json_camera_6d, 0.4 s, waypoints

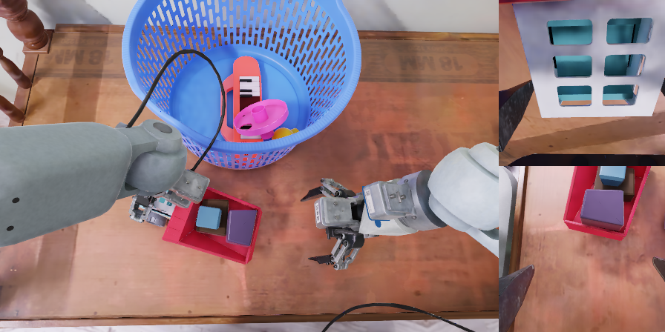R 99 113 652, -55 29 78, -8 -95 30, 101. L -206 54 781, -24 22 95, -35 89 -30, 100. Camera 865, 5 -35 -93
{"right": {"position": [0.099, 0.113, 0.652], "rotation": [-0.833, -0.098, -0.545, -0.083, -0.951, 0.298], "gripper": 0.101}, "left": {"position": [-0.206, 0.054, 0.781], "rotation": [0.905, 0.402, 0.139, -0.349, 0.889, -0.295], "gripper": 0.100}}

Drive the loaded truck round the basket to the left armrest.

{"right": {"position": [0.099, 0.113, 0.652], "rotation": [-0.834, -0.097, -0.543, -0.083, -0.951, 0.298], "gripper": 0.101}, "left": {"position": [-0.207, 0.056, 0.783], "rotation": [0.904, 0.404, 0.140, -0.350, 0.888, -0.299], "gripper": 0.097}}
